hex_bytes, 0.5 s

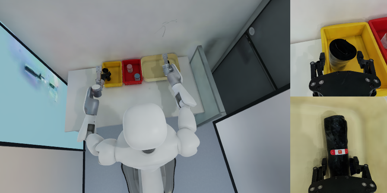R 212 1201 764, 20 82 54, 94 -32 13, 57. L -360 1091 664, 2 45 89, 100 0 -3, 66. Camera 1242, -1 93 38, 100 1 0

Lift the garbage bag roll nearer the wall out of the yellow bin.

8068007FF8008008002BF7E68008B78008008000D6
